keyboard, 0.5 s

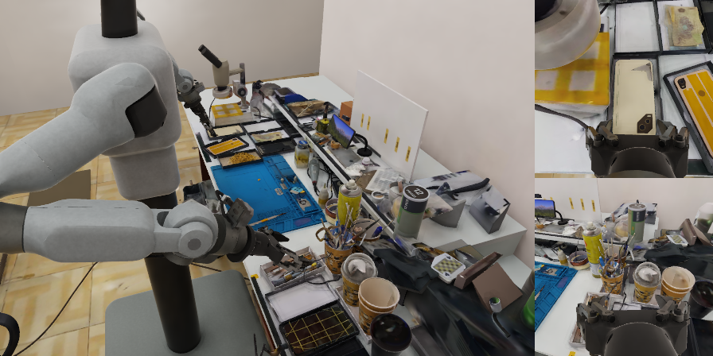R 69 644 636, 67 60 43, 55 -2 -83, 89. L -251 841 1585, 40 91 14, 32 0 -95, 84. Camera 852, 0 57 82, 100 1 0

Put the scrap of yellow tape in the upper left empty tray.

L> a2 r39 s15 q2 x1
